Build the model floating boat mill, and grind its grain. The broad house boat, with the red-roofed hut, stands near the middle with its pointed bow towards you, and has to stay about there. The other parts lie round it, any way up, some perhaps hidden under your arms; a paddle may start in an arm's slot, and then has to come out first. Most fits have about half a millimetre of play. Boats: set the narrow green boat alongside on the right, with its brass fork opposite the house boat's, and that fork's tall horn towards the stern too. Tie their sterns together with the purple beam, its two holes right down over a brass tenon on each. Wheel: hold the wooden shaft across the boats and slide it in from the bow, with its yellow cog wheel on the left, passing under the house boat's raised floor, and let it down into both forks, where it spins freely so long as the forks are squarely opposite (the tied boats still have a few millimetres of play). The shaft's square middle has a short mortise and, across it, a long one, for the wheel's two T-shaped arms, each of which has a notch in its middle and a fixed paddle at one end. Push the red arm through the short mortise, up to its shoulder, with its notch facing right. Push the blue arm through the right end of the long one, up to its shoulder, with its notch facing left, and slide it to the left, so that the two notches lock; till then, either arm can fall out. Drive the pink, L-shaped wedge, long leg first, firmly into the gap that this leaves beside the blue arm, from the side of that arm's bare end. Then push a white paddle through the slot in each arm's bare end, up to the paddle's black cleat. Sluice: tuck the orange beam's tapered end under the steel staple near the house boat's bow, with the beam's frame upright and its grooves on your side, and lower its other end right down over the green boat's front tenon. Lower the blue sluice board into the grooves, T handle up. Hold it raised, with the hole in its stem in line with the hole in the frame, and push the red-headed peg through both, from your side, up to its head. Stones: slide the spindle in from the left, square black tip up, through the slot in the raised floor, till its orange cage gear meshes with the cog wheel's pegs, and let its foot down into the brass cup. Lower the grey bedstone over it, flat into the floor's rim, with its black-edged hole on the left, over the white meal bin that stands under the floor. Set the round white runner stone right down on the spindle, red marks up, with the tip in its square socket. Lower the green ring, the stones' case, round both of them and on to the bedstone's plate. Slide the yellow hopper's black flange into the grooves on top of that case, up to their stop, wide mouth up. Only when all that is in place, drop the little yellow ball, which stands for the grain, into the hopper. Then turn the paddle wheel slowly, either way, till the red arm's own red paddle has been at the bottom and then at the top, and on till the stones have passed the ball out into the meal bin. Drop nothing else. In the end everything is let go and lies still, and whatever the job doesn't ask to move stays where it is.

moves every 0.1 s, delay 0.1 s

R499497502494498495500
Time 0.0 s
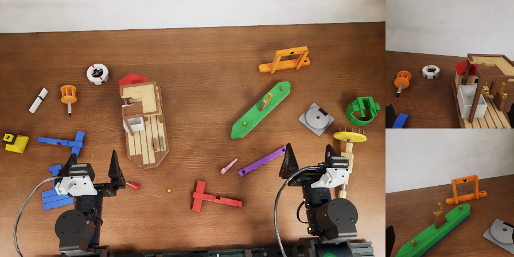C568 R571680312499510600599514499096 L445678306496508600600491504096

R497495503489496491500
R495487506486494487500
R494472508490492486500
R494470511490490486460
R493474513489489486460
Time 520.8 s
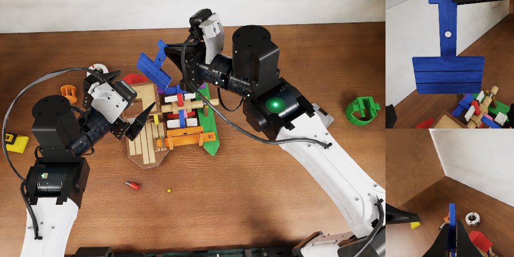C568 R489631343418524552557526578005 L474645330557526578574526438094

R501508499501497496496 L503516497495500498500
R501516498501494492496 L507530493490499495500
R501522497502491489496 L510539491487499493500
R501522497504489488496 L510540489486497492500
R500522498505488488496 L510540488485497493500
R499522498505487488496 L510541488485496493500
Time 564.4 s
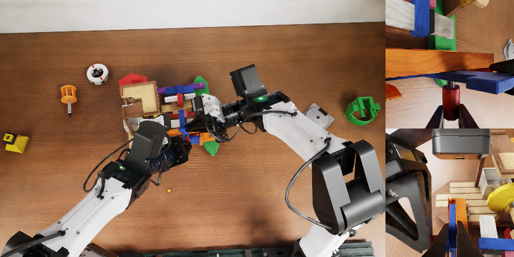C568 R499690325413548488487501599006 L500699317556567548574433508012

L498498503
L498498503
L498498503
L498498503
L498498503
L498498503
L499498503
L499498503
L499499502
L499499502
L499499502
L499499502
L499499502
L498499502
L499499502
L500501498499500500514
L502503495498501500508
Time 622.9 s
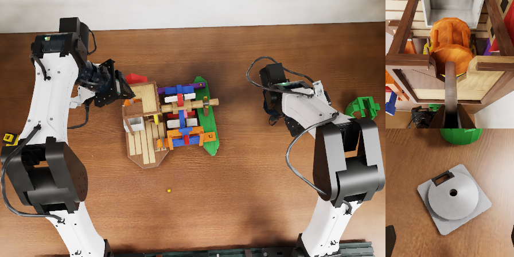C568 R587713345568572517524500403094 L464681345552585510480500598009

L500498500
L500498500
L500498500
L500498500
L500498500
L500498500
L500498500
L500498500
L500498500
L500498500
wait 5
L503500501
L506500501
L506500501
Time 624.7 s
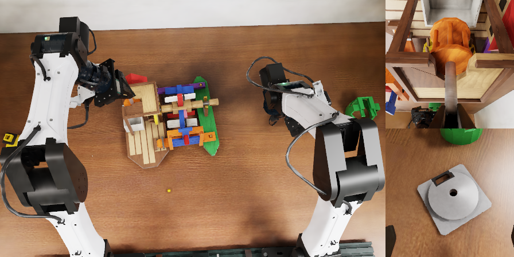C568 R587713345568572517524500403094 L465681345551585511481499598009

L506500501
L506500501
L505500501
L506500501500500501491
L506500501
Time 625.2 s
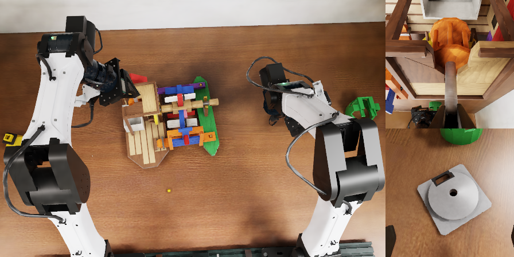C568 R587713345568572517524500403094 L468681345551585510481499598009

L506500501
L503500501
hold
hold
hold
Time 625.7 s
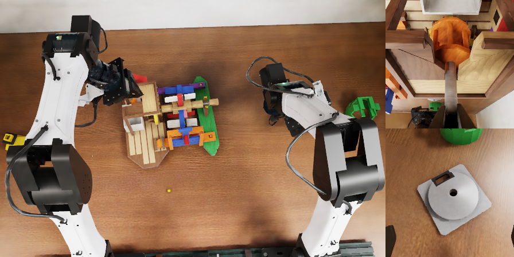C568 R587713345568572517524500403094 L469681346550586511481499598009

L499501501
L500503501
L500504501
L500506500
L500506500
L500506500
L500506500
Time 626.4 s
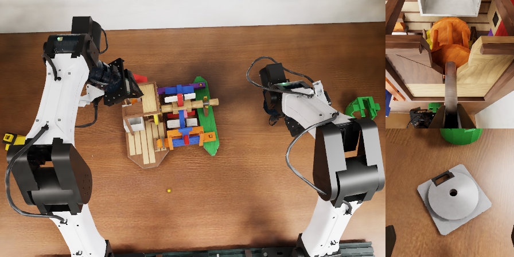C568 R587713345568572517524500403094 L469682346550586511481499598009

L499507500
L499506500
L499506500
L499506500
L499505500
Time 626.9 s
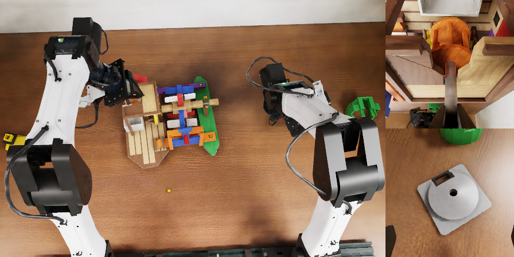C568 R587713345568572517524500403094 L470682346551585511481498598009

L499505500
L499505501
L499505501
L498505501
L499505500
L499505501
L499505501
L499505501
L499505501
L499505500
L499505500
L499505500
L499503500
L499501499
L499502499
L500503500
L500504500
L499506500
L499505499
L499504499
L499502500
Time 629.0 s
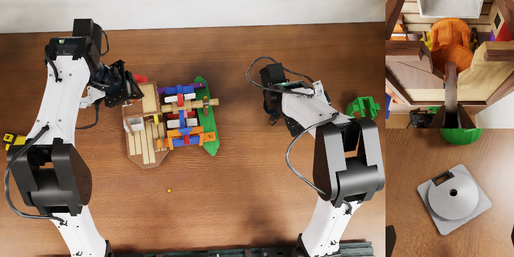C568 R587713345568572517524500403094 L470683346551586511481499598009

L499502500
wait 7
L500501500500500500522
L500501500500500500522
L500501500500500500516
hold
hold
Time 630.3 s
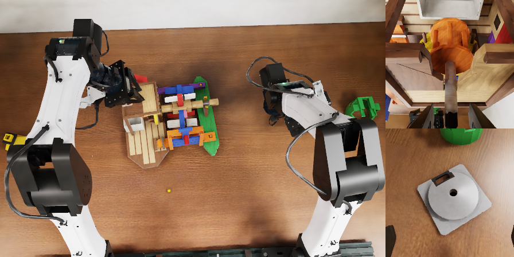C568 R587713345568572517524500403094 L470684346550586511481498598030

hold
L499498499
L497495499
L498495499
L499495500
L500495501
L500495501
L500495501
L500495501
L500495501
L500495502
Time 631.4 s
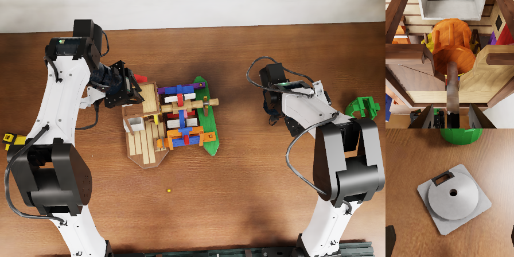C568 R587713345568572517524500403094 L470684345550586510481499598030

L500495502
L500497502
hold
hold
hold
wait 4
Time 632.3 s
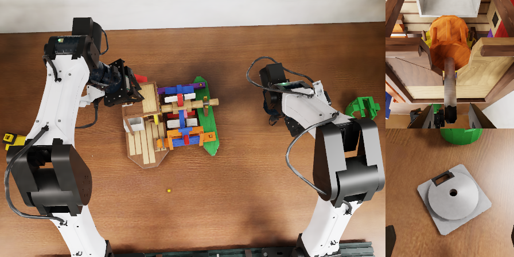C568 R587713345568572517524500403094 L469682346550586511482498598030

R507507502
R513514503
R518521502
R523527496495499499500
R517525492493499499500
R514522492493498499500
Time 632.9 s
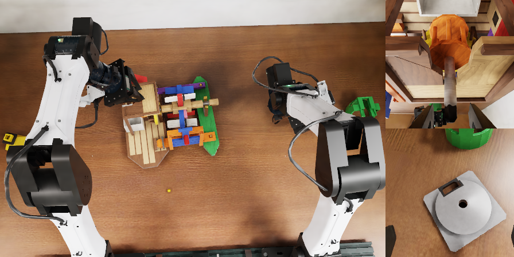C568 R592717348568571519523504403094 L470682346550586511482498598030

R512520495494498500500
R513520494494498500500
R512520493494499500500
R509519493495499500500
R508519493495499501500
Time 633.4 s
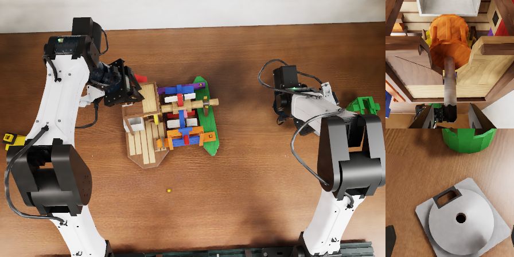C568 R596720350568570519524503403094 L470682346550586511482498598030

R508519493495499501500
R508519493495499501500
R507518493495499501500
R504516492495499501500
R503514492495499501500
